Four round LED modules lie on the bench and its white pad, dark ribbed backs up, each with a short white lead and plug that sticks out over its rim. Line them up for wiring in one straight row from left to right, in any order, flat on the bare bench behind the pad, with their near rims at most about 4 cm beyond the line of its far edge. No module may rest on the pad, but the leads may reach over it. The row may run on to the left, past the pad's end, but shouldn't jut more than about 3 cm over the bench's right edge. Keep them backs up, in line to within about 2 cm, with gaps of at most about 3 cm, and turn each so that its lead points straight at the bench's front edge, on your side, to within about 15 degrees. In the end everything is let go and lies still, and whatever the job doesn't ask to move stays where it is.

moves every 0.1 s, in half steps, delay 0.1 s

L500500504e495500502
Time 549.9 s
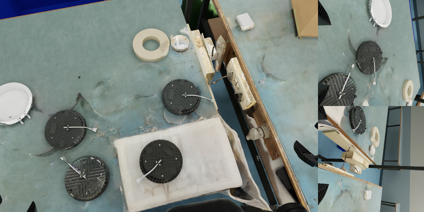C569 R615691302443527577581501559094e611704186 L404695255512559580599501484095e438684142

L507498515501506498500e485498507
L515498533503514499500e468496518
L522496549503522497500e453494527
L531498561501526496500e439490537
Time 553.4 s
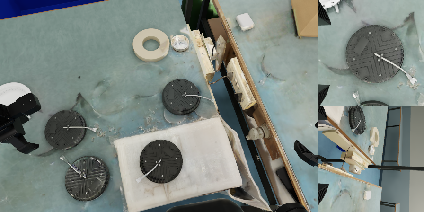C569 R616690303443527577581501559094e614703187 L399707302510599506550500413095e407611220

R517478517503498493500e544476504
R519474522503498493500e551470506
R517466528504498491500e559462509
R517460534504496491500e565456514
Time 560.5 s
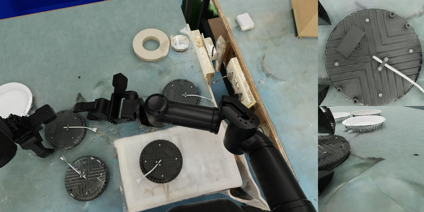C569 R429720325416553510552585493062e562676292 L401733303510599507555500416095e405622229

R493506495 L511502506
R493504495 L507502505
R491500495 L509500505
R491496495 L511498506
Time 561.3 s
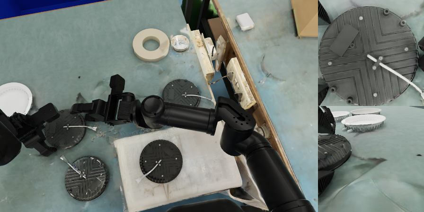C569 R428720325416554511553584493062e559676292 L402733304509599506555500417095e406622231

R488490487e497488503 L518496509
R489490485 L518496509
R489480483 L519484507
R489468483 L517472506
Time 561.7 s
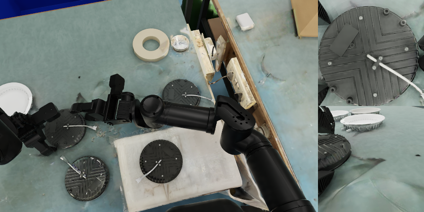C569 R428720326417554511554584493062e559674292 L402733304508599506556500417095e406621231

R489470483 L516476508
R489480483 L517488506
R488488481 L518496504
R488488481 L518496504
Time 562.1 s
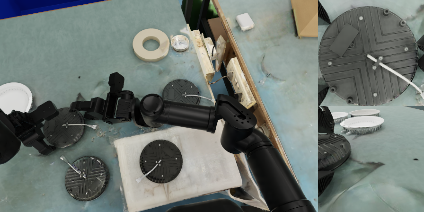C569 R428718326417554511554584493062e560674293 L402730304509599506556501417095e407621231

R490488481 L518496504
R490488481 L518496504
R490488481 L518496504
R488488481 L517496506
R488488481 L517496506
R490488481 L518496504
R490488481 L518496504
R488488481 L517496506
R487488482 L517496506
R487488482 L517496506
R488488481 L517496506
R493482474500498504500 L512492513501520496500
R496478466500500504500 L509488522500536496500
R495482462500500500500 L510492525500542496500
R493484461499498497500 L509498527500542496500
R490486464499498497500 L513498528500542496500
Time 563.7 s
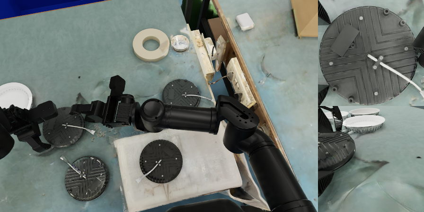C569 R429717322419557513556582491063e561674293 L399729308510599503532500405095e407623234

R489486468499500497500 L517500528501542496500
R489486468501500498500 L520500527500542496500
R486486465500500500500 L521502525498540495500
R486484475 L523502517500526496500
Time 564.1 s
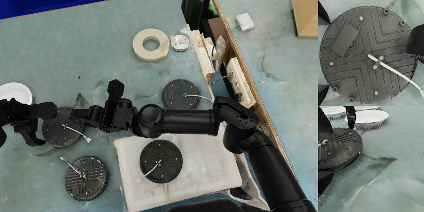C569 R429717317422561514560580489064e561675293 L398728314510600501505500400095e409627239

R488490481 L524508511499520497500
R488494481 L525510514500522500500
R488498481 L525514514500524500500
R489494485 L524510511501518498500
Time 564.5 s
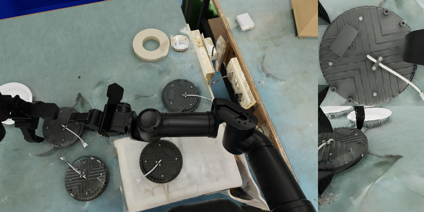C569 R429719315422561514560579489064e561675292 L398730316507600500493500400095e410630242

R488490491 L521508506499510497500
R489490494 L522506504500506496500
R491494495 L520508503500504496500
R492496493 L520508503500504496500
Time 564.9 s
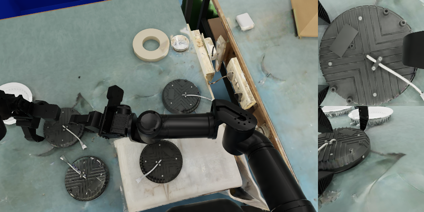C569 R429720314422561514560580489064e561676292 L398732316506600499490500401095e411631244

R493498495 L518508503500504496500
R496500494 L518506503500504496500
R498500495 L518504504500504496500
R500502496 L516504504
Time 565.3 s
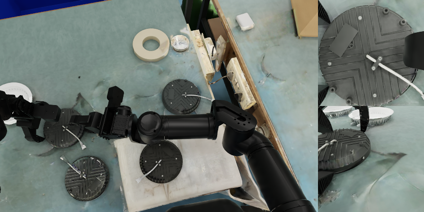C569 R428720314421560514559580489064e561677292 L398733316506600499489499401095e411632245

R502502494 L514504503
R502504494 L514502503
R502506494 L510502502
R504508495 L507502503
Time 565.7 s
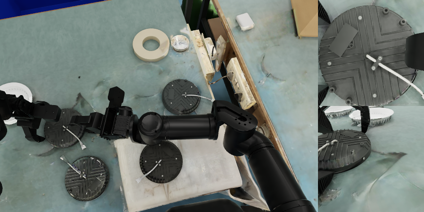C569 R429721314420559514558581489063e562677292 L398733316507600499488499401095e411633245

R504506495 L507502503
R508500495 L503498503
R511492498 L497492503
R509496499 L497494503
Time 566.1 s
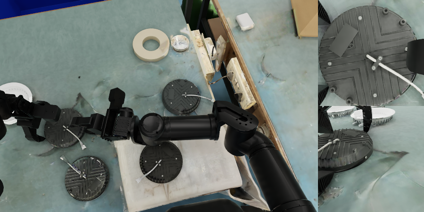C569 R430721313420559513558581490062e563678292 L398732317508600498487499401095e411634245

R504496500
hold
hold
hold
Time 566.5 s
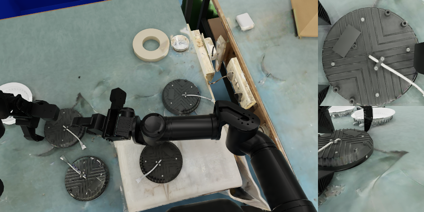C569 R430720312420559513558581490062e564677292 L397732317508600499488500401095e411634245

hold
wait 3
R501500509 L500500489501486496500
R500502517 L501500481500474494500
R501502520501500503500 L499500480500476494500
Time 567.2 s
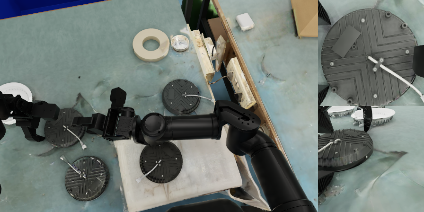C569 R431721314420559514558581490062e564677293 L398733315511599500497500400095e410633243

R499502515 L499500485500482496500
R500502513499498502500 L499502485500480500500
R494504511 L504504491500488500500
R490504505 L510504495
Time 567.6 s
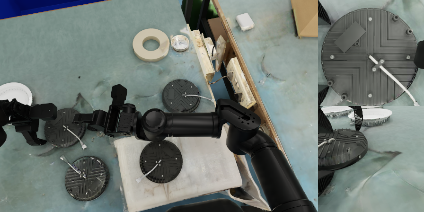C569 R431721317420558513557582491062e564677293 L398733313512599501509500400095e408630240

R491504496 L505504498
R491500496 L507502498
R490496498 L509500499
R489494496 L511500500
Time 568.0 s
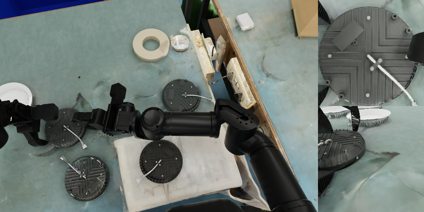C569 R430721318420558513557581491062e562677292 L399733313512599501510500400095e408630240

R487492495 L515498499
R485490494 L517498500
R486488492 L519498501
R486488492 L521498501
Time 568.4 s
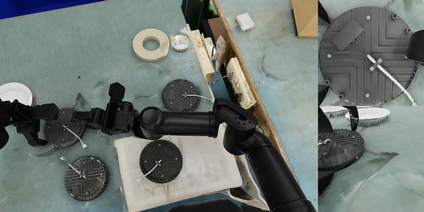C569 R429721318420559514558581490063e561676292 L398733313511599501511500401095e408629239

R486486492 L523498500
R486474492 L523488500
R488462491 L523476500
R486464491500498506500 L521480501
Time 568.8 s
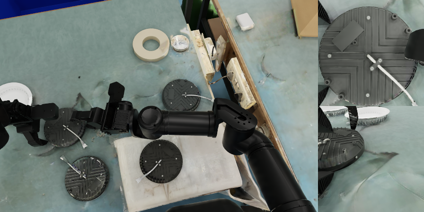C569 R429720318421560514559580490064e561675292 L398731313510599501511500401095e408628239

R486476491502498507500 L522492500
R486482491500498506500 L522500500
R487484489500498506500 L522500500
R486484491 L522500500
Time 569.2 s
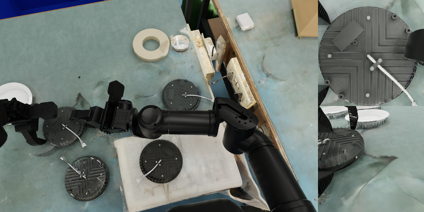C569 R429719318421559514559580490064e561675293 L398730313510599502511500401095e409628240

R486484491 L522500500
R486484491 L522500500
R486484491 L522500500
R486484491 L522500500
R486484491 L522500500
R486484491 L522500500
R486484491 L522500500
R486484491 L522500500
R486478482500498504500 L522496510499520497500
R485474473499500502500 L521490519498536499500
R483476470 L522494526500542504500
R483476472502502507500 L521500525501542509500
R484480475501502509500 L526504522501542509500
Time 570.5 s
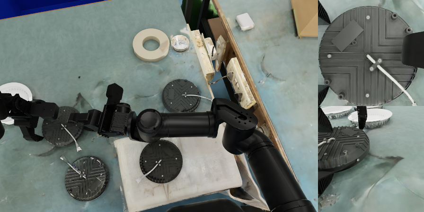C569 R428717314421560515559580489064e561675292 L397728317504600500487501401095e411630244

R485482473502500507500 L528504523500542506500
R485482477503502510500 L531504525500542504500
R484480479504502512507 L532506523501542503500
R484482485503500510500 L530506511500528500500
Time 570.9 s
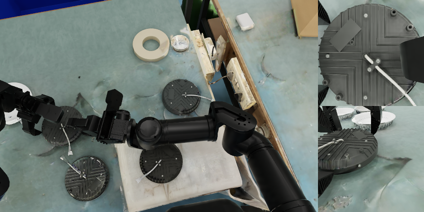C569 R427717309420558516557581488064e561677292 L398728322496600501460500408095e415632249

R486486492503502510500 L531510509499522497500
R486490492503502510500 L530514511499524497500
R487494489503502510500e498500499 L530518511499526497500
R489488496504502508500e497496501 L529514507500518496500
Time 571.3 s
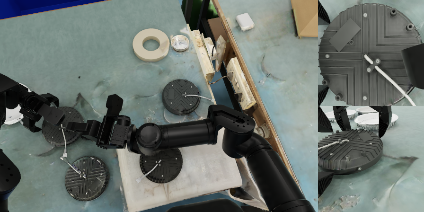C569 R427719307419556517554583487065e561679291 L399730325494600502448499414095e417635253

R489486500504500506500 L527510502500510496500
R490486503504500506500 L523510500500506496500
R491492501502500505500 L522512500498506495500
R493494502502500507500 L521512501498506495500
